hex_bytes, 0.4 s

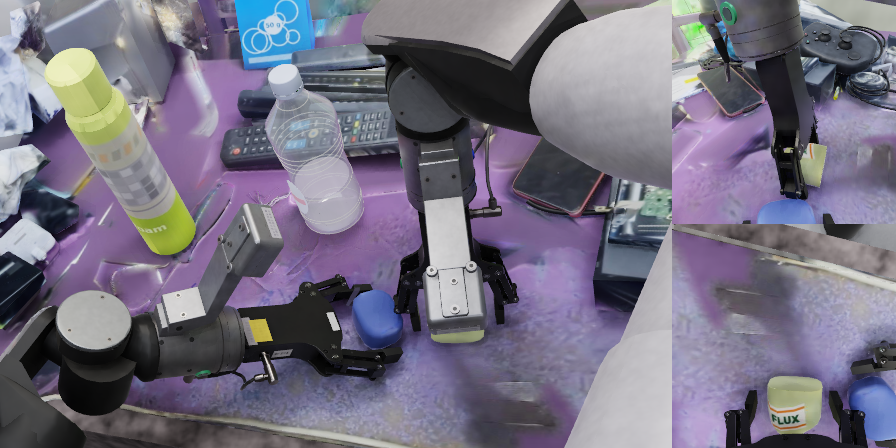R -20 710 408, 0 97 -23, -100 0 2, 69. L -101 716 409, 81 50 29, 33 2 -94, 70. Camera 731, -15 79 59, 98 19 0

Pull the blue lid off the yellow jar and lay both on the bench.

83C8006F97FC7FF7FE00081A7FA70480080080000D
